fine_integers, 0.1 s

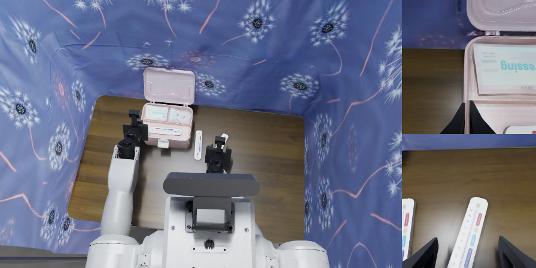R 485 -48 63, 78 -11 -61, -14 -99 0, 61. L 561 299 134, 80 -6 -60, -7 -100 0, 4. Camera 21 13 1411, 36 2 -93, 4 -100 0
48532,-4816,6300,27560,-1843,13567,6142,56119,29869,13427,27749,-968,13899,447

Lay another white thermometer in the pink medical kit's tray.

48814,-4680,3464,27630,-1734,13186,6266,56095,29609,13368,27713,-1026,13885,0
